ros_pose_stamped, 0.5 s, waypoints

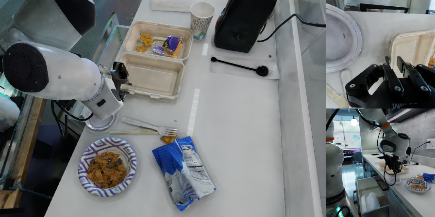R 485 28 37, 25 45 -86, 25 83 50, 21. Camera 587 -308 539, 2 45 -89, 100 -5 -1
pose: {position: {x: 0.4848, y: 0.0277, z: 0.0370}, orientation: {x: 0.155, y: 0.951, z: 0.249, w: 0.093}}
gripper: {position: 0.0208}

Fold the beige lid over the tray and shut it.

pose: {position: {x: 0.4934, y: 0.0246, z: 0.0310}, orientation: {x: 0.153, y: 0.954, z: 0.238, w: 0.102}}
gripper: {position: 0.0002}
